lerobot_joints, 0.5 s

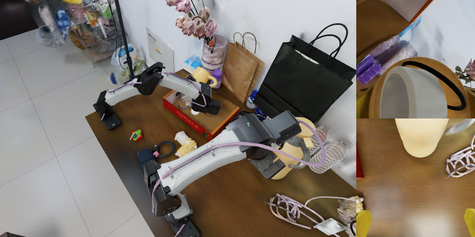R joints -14 78 97 -83 -7 -10, 275 -359 308, 45 1 -89, -3 -100 -2, 94. L joints -41 148 123 -84 -84 110, 456 132 130, 63 77 -10, -55 53 64, 82. Camera -99 -452 909, 35 47 -81, 80 -59 0
{"right_j1.pos": -13.8, "right_j2.pos": 77.7, "right_j3.pos": 97.1, "right_j4.pos": -83.3, "right_j5.pos": -6.6, "right_j6.pos": -10.1, "right_grip.pos": 100, "left_j1.pos": -40.8, "left_j2.pos": 147.8, "left_j3.pos": 122.7, "left_j4.pos": -84.5, "left_j5.pos": -83.9, "left_j6.pos": 110.1, "left_grip.pos": 87}

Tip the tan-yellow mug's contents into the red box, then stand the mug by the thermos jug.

{"right_j1.pos": -13.8, "right_j2.pos": 77.7, "right_j3.pos": 97.1, "right_j4.pos": -83.3, "right_j5.pos": -6.6, "right_j6.pos": -10.1, "right_grip.pos": 100, "left_j1.pos": -40.6, "left_j2.pos": 147.4, "left_j3.pos": 120.6, "left_j4.pos": -86.0, "left_j5.pos": -83.6, "left_j6.pos": 111.3, "left_grip.pos": 72}
